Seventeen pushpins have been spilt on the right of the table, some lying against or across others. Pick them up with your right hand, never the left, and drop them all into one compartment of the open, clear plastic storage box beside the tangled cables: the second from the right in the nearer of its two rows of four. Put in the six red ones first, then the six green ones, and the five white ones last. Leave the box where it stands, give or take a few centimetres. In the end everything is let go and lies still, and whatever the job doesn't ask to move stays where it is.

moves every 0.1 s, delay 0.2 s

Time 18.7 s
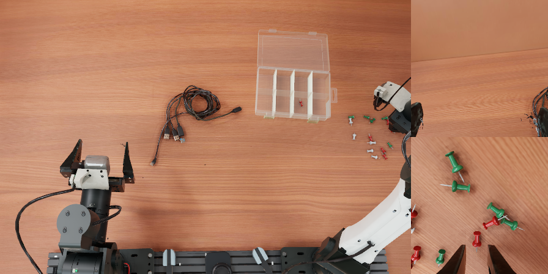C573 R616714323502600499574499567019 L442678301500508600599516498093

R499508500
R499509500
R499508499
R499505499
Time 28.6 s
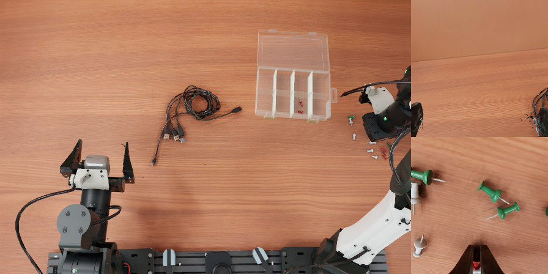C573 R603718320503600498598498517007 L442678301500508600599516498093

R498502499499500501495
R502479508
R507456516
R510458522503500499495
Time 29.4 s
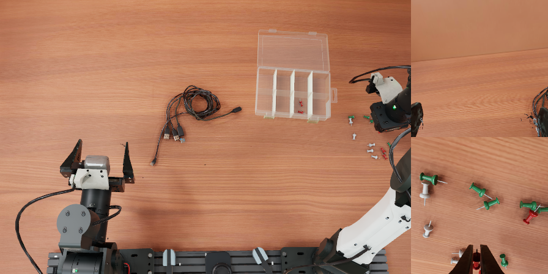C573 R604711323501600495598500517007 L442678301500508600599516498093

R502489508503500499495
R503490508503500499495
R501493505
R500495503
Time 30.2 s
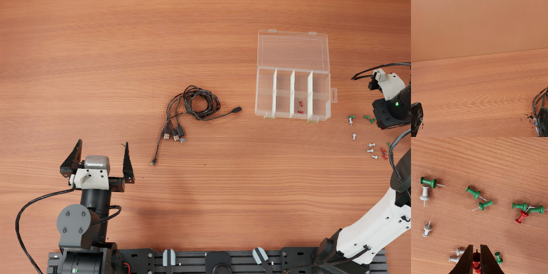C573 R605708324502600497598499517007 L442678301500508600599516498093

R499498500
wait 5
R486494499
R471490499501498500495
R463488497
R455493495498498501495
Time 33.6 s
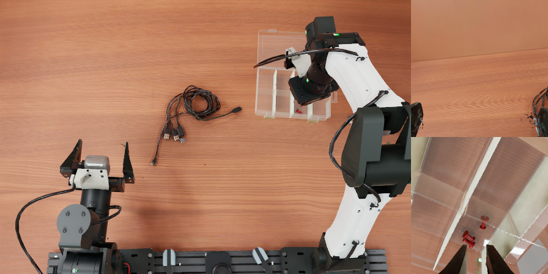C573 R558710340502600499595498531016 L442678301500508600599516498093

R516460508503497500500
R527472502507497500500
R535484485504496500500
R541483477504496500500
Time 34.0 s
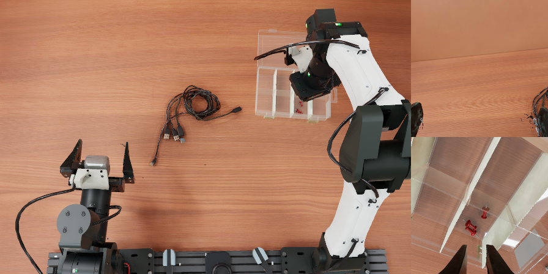C573 R559705340503600494595499532016 L442678301500508600599516498093

R540481478505495500500
R538482478505494499500
R537485478505494499500
R538488476505494499500
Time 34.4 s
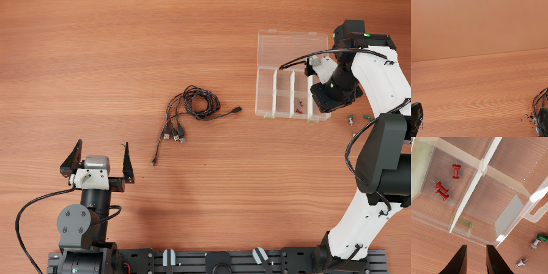C573 R572704331502600493594501533016 L442678301500508600599516498093

R538489476504494499500
R538489476504494499500
R538490476504493499500
R538490476505493499500
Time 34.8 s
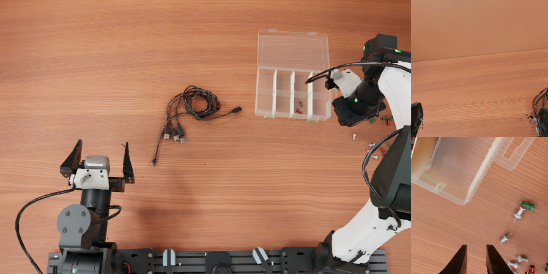C573 R582704323501600493594501535016 L442678301500508600599516498093

R538491475505493498500
R537492475504493498500
R536493475504493498500
R537494475504493498500
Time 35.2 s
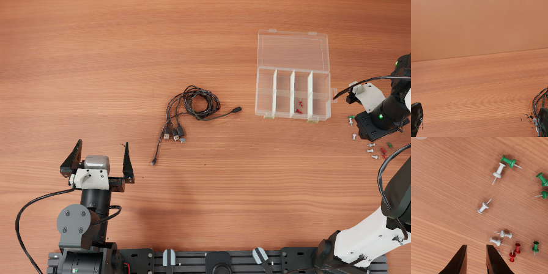C573 R595705313500600494593502538016 L442678301500508600599516498093

R536494476503493498500
R532493478503493498500
R525493483503493498500
R516498491503494498500
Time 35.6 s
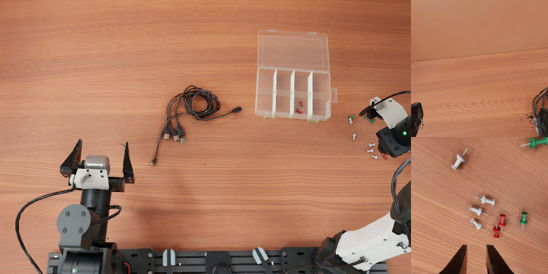C573 R605706305499600495592503540016 L442678301500508600599516498093

R510502498503495497500
R506505500503497498500
R505506498
R504506498
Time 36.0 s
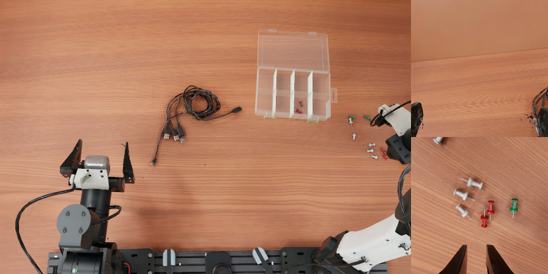C573 R609708304501600497590500544016 L442678301500508600599516498093

R504507497
R504509497
R504510497
R504508497
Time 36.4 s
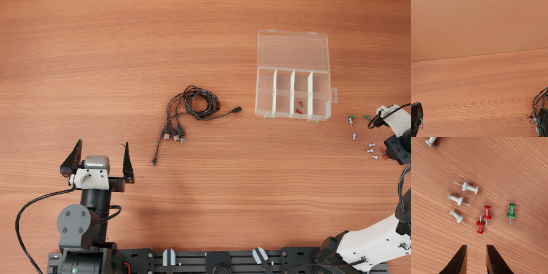C573 R609710305502600499590499544016 L442678301500508600599516498093

R503505496
R503502496
R503501496
R504500497
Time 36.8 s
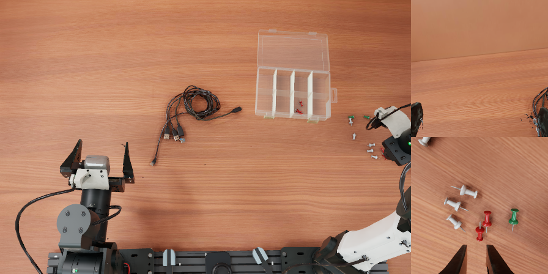C573 R609712305501600498590500545016 L442678301500508600599516498093

R504500497
R504500497
R503500498
hold
hold
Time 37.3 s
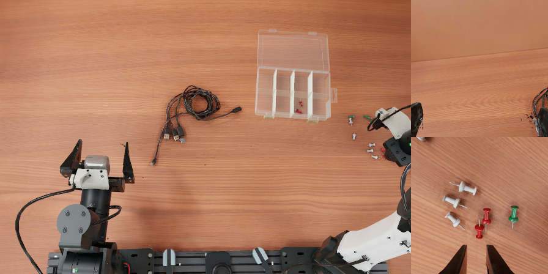C573 R610712304501600498590500544016 L442678301500508600599516498093

hold
R501507499
R502513498
R501518497
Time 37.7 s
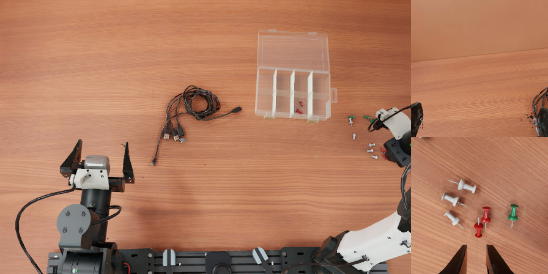C573 R610713304502600499589499545016 L442678301500508600599516498093

R499518497
R498511498499500500484
R498505498499500500484
R500501500
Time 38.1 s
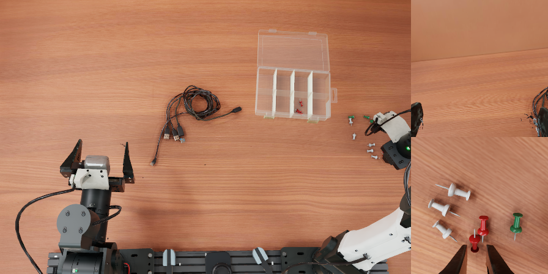C573 R611718303502600499589499545011 L442678301500508600599516498093

R500500500
hold
R506478507
R511455515
R515458519502500498496
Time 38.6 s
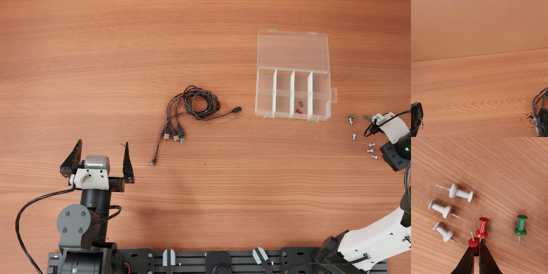C573 R610718303501600497589500545005 L442678301500508600599516498093

R515473520505500496496
R506489508
R503492504
R504492505
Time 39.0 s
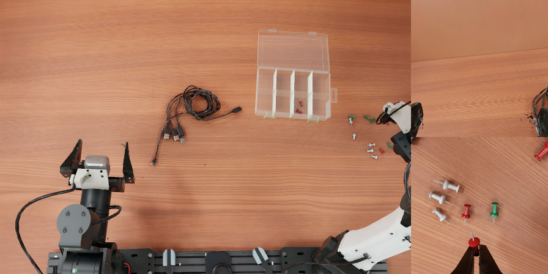C573 R613710306501600497589500545005 L442678301500508600599516498093

R504492505
R504493505
R503495503
R501497502
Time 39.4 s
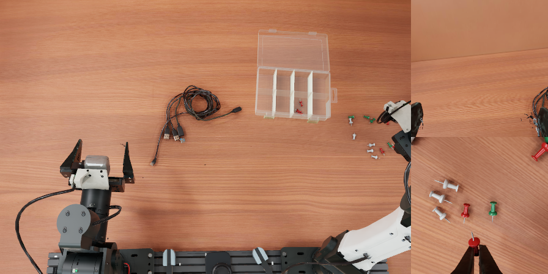C573 R614708307501600498589500545005 L442678301500508600599516498093

hold
hold
hold
hold
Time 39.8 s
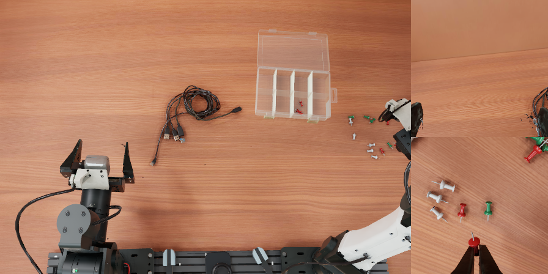C573 R614708308502600498589499545005 L442678301500508600599516498093

R486495504
R472490507
R464487509
R458485511
R456487510501503499497
R456492507500504500497
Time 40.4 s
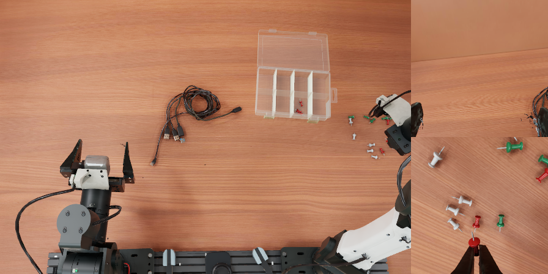C573 R607705310501600498589500547005 L442678301500508600599516498093

R455497505499505500497
R455499505499505500497
R455500505499505500497
R456500506499505500497
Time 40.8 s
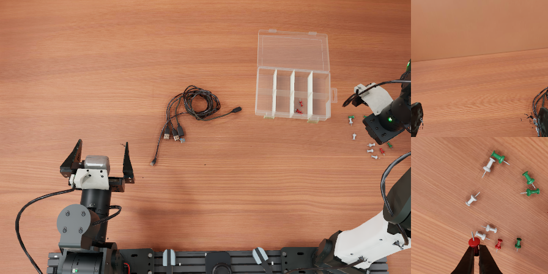C573 R594703316502600499588498547005 L442678301500508600599516498093

R457500507499505500497
R459500509500505500497
R461500514500505499497
R462500519500505499497
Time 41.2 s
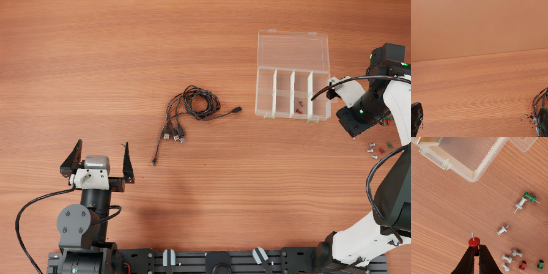C573 R578703320502600498589499546005 L442678301500508600599516498093

R463501522500504500497
R467504525499504500497
R469504529499504500497
R472505531500504499497
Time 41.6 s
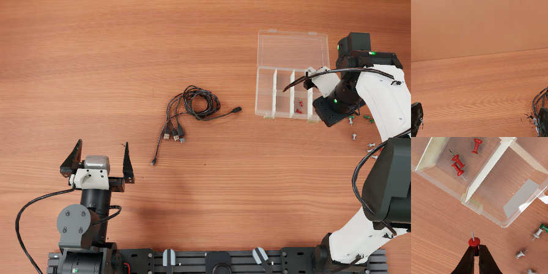C573 R567702327503600499589498546005 L442678301500508600599516498093

R479510525500504499497
R487516519499504499497
R493523510499503500497
R495529504
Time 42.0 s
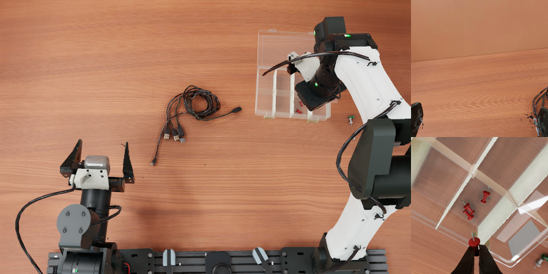C573 R560703336503600499590498544005 L442678301500508600599516498093

R496522500499501500515
R496518492497500499515
R496514491496500499510
R496513492497500499500
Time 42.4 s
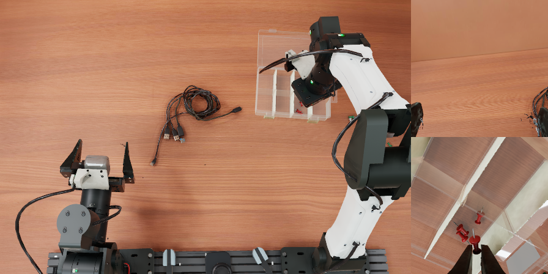C573 R559708340502600501591497542013 L442678301500508600599516498093

R496512492497500500500
R496512492497500500500
R499489499497500500500
R502464508
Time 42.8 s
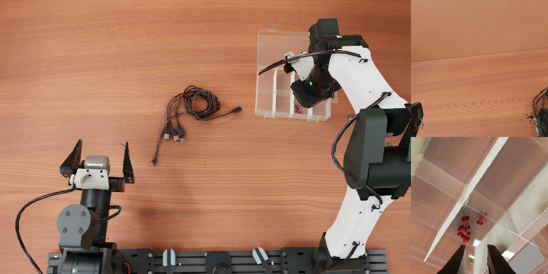C573 R559709339503600500591498542018 L442678301500508600599516498093

R515462506
R527473502506501500500
R534484487504501500500
R539484480504500500500
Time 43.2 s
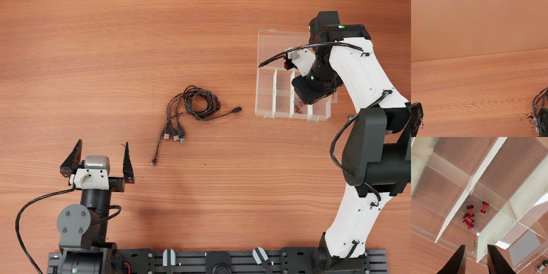C573 R560704338503600495591500542018 L442678301500508600599516498093

R539483479505499500500
R536483481505498499500
R537486480505497499500
R538489479505497499500
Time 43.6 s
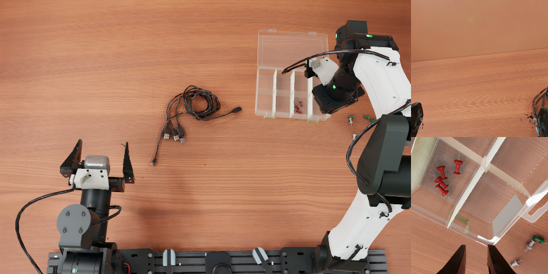C573 R571704331502600493592501539018 L442678301500508600599516498093

R537490478504497499500
R537490479504497499500
R536490480504497499500
R537492478504497499500
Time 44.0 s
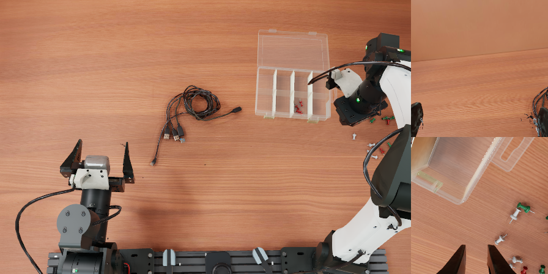C573 R584704323501600494592501538018 L442678301500508600599516498093

R539493477504497499500
R537493478504496499500
R537493478504496498500
R534494479504496498500
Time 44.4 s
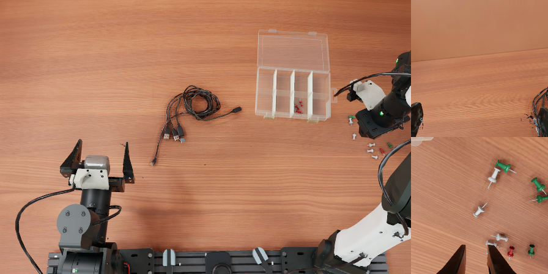C573 R594705316500600494593502537018 L442678301500508600599516498093

R531493480504496498500
R525492485504496498500
R516498493504496498500
R509502499504496497500
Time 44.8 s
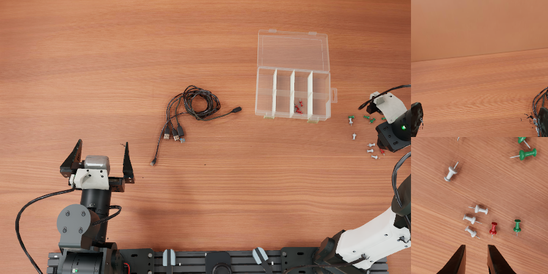C573 R604707309499600494593503537018 L442678301500508600599516498093

R505505499503497498500
R504505498
R504504498
R504505498
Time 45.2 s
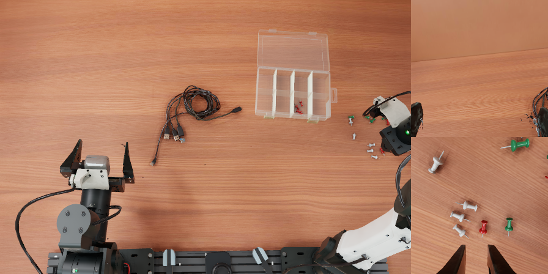C573 R607709309501600497592500540018 L442678301500508600599516498093

R504507498
R504509498
R503509497
R503506496
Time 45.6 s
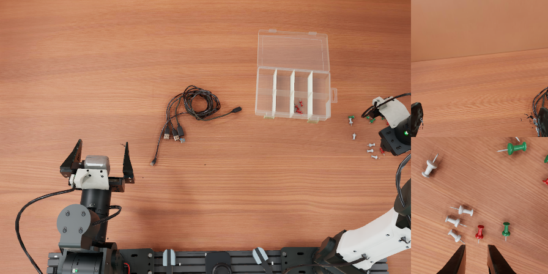C573 R607711310502600499592499540018 L442678301500508600599516498093

R503503496
R503502497
R503501497
R503501496
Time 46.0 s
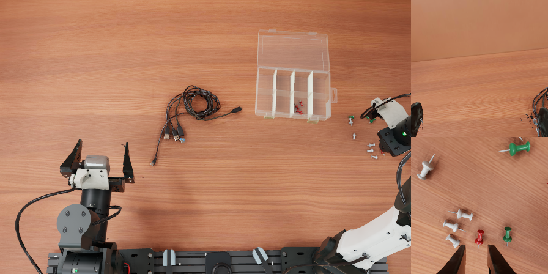C573 R607712310502600498591499540018 L442678301500508600599516498093

R502501497
R501501498
hold
hold
hold
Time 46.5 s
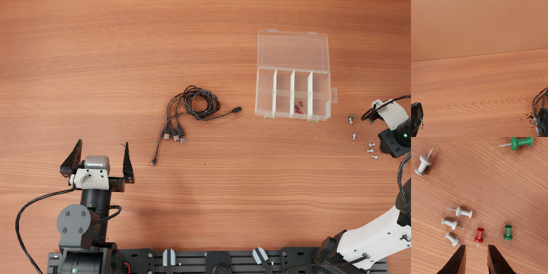C573 R608713309502600498591499541018 L442678301500508600599516498093

R502506500500493500500
R503513500500485500500
R502518498499486500500
R499519497498490501500
R499512498499495501482
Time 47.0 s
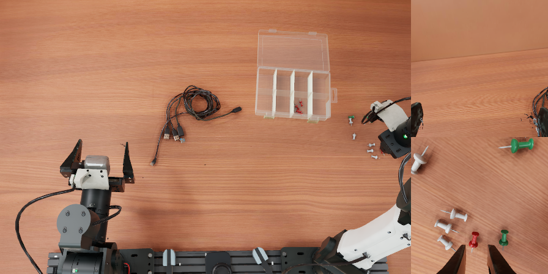C573 R609716309502600499587498549018 L442678301500508600599516498093

R499505499499498500482
R500502499500499500493
R500501499500499500493
R499502499499499500493
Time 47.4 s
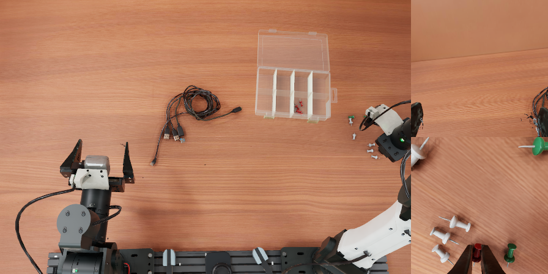C573 R609718309502600499585499552008 L442678301500508600599516498093

R505479507
R510456515
R513458520
R514472521506500496493
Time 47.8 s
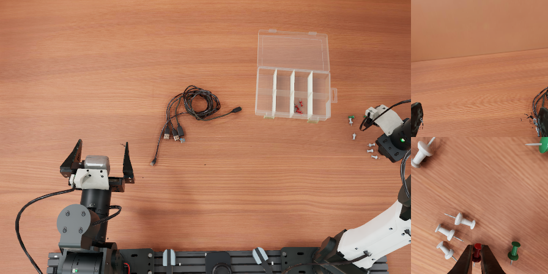C573 R608714308498600494585505553008 L442678301500508600599516498093

R505488508503500498493
R503491505
R503491505501500499495
R503491505501500499495
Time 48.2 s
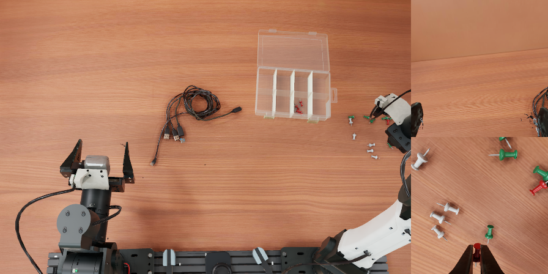C573 R611710312501600498585500553007 L442678301500508600599516498093

R504491506502500499495
R503494505
R501496502
R501497501
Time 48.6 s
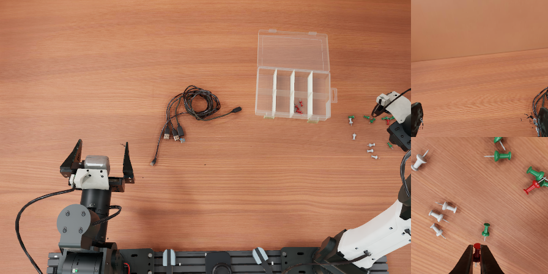C573 R611708313501600498585500553007 L442678301500508600599516498093

hold
hold
hold
hold
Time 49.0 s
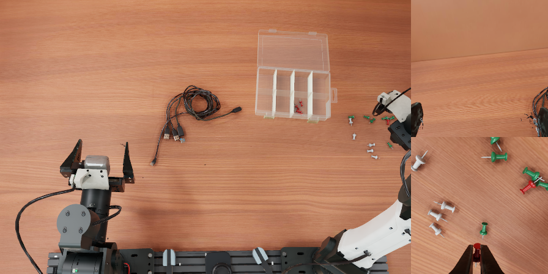C573 R611708313502600499585499553007 L442678301500508600599516498093

R486495502500502499495
R472490505500504499495
R462486506501506500495
R454486507501507500495
R452491504500509500495
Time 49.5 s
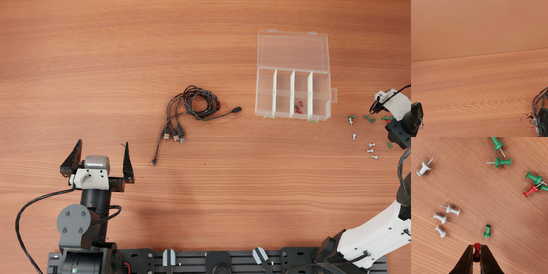C573 R607705315503600499585499552007 L442678301500508600599516498093

R453496502499510501495
R453499501499510501495
R453500502499511501495
R453501503499510501495
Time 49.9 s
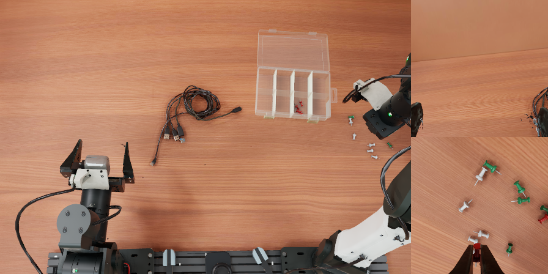C573 R595702319503600500587497549007 L442678301500508600599516498093

R454502504499511501495
R456502505499513501495
R456502509499513501495
R457502513499512501495
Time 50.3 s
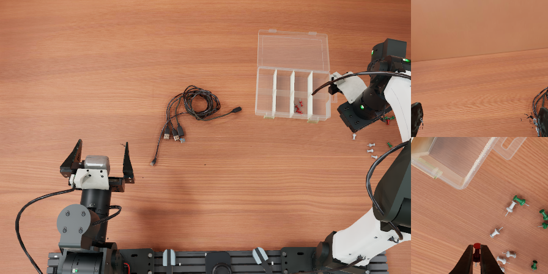C573 R581702323503600500590497543007 L442678301500508600599516498093

R459502517499511500495
R463505524499511500495
R466507528498511501495
R470507530499511501495
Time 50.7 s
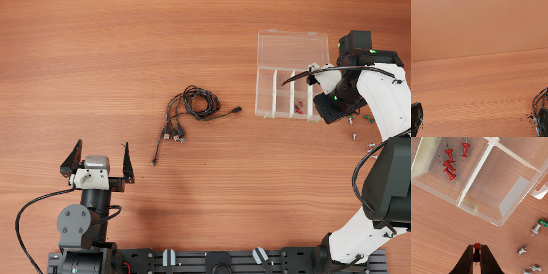C573 R566701329503600500594497535007 L442678301500508600599516498093

R477513524499511501495
R484518519499511500495
R490526510498508500495
R493531504498505500495
